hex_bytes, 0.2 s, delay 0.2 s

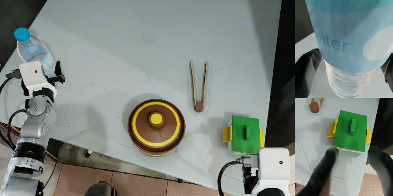R 233 566 124, 12 62 78, 99 -14 -4, 34. L -285 611 388, -22 28 93, 97 0 23, 69. Camera 681, 0 90 44, 100 0 0

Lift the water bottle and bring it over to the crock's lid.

8008008008008008008358068027FA800800800B1D
